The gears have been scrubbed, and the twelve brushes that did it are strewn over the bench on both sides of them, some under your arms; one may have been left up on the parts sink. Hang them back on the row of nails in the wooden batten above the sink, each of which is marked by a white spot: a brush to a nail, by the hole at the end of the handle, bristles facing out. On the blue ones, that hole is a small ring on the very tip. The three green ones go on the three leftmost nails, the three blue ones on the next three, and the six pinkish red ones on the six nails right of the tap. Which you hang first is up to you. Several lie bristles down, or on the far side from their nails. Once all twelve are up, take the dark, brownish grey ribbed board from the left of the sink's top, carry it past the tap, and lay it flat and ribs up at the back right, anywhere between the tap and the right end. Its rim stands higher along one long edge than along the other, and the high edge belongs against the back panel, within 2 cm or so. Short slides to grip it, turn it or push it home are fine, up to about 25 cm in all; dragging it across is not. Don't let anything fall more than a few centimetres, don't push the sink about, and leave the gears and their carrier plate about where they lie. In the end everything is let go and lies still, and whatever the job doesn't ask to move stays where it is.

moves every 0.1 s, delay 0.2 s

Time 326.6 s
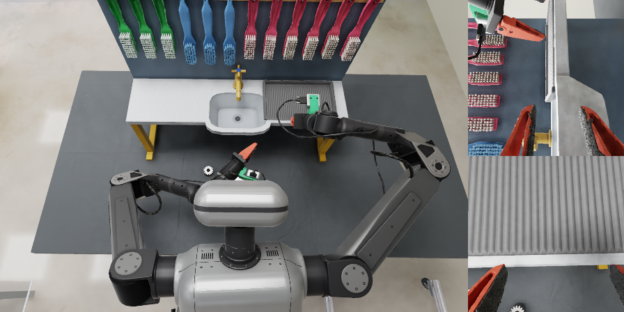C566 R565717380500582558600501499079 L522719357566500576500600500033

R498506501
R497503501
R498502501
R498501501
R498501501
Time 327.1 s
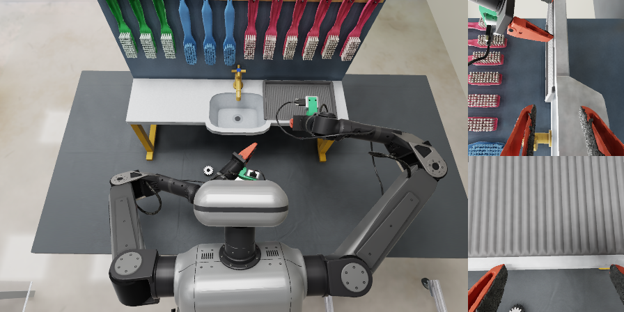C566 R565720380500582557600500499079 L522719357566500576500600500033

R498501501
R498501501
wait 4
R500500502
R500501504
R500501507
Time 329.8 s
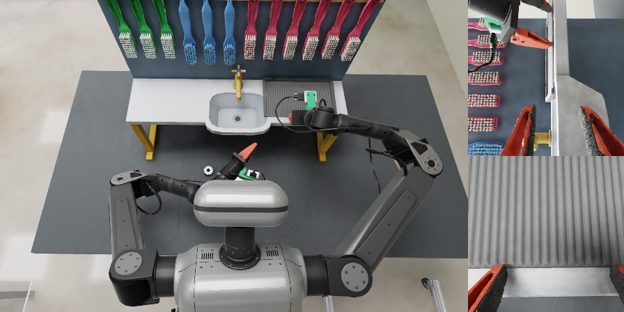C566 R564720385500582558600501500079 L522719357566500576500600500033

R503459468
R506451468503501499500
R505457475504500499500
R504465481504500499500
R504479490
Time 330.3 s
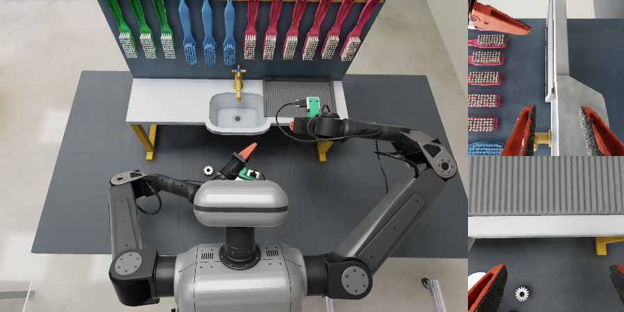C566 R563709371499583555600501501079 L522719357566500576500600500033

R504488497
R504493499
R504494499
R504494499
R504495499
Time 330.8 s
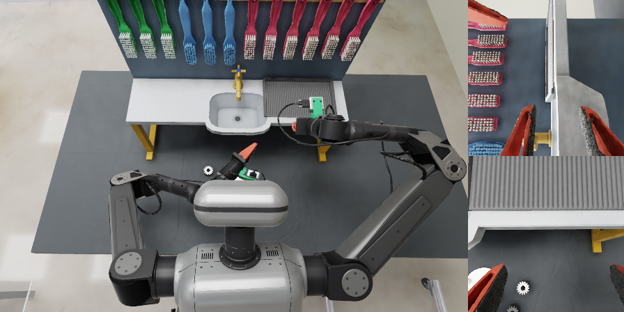C566 R563704368499582557600500501079 L522719357566500576500600500033

R503496499
R501498500
hold
hold
hold
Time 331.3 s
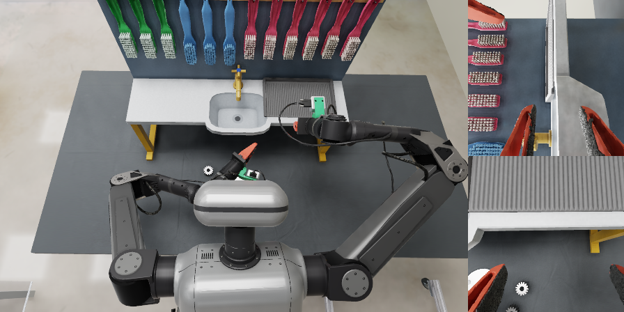C566 R564702367500582557600500501079 L522719357566500576500600500033

hold
hold
hold
hold
hold
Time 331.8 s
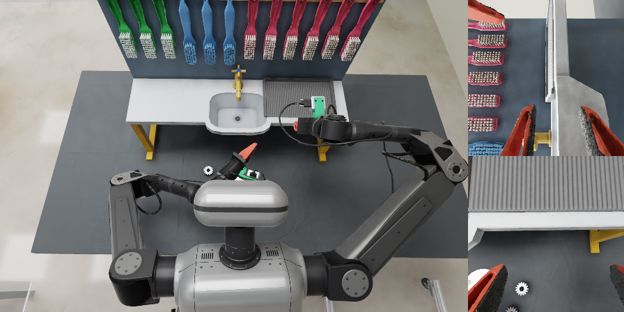C566 R564702367500582558600500501079 L522719357566500576500600500033

hold
hold
hold
hold
hold
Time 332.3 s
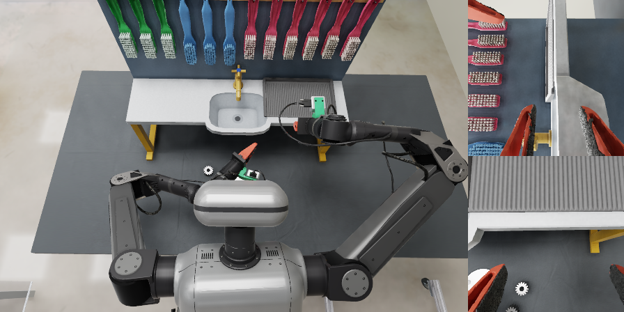C566 R564702367500582558600500501079 L522719357566500576500600500033

done
